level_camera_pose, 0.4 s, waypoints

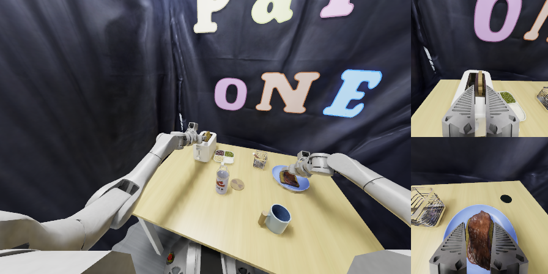R 569 600 571, 25 77 59, 92 0 -39, 81. L -17 444 777, 36 42 83, 93 -8 -37, 30. Base. Camera 660, 0 50 87, 100 0 0
R642650393525577559592500461081 L496611444536542583593492463030 B500500500

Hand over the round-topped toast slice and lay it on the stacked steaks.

R642650393525577559592500461082 L501616455536542583593492463031
